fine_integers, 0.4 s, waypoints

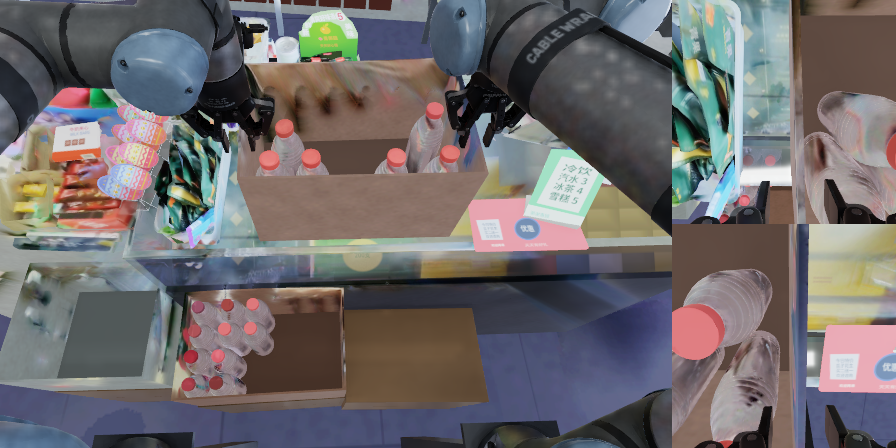R 511 -259 225, -18 0 -98, 2 -100 0, 39. L 507 140 228, 0 0 -100, 3 -100 0, 40. Camera 79 -2 766, 45 -3 -89, -3 -100 1
51062,-25908,22506,-31286,-253,2838,3939,50665,13952,22831,-31408,-405,-1,4024

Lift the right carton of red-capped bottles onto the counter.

48773,-25865,31523,-31292,-127,2820,7713,48345,13831,31691,-31406,-404,-23,7711
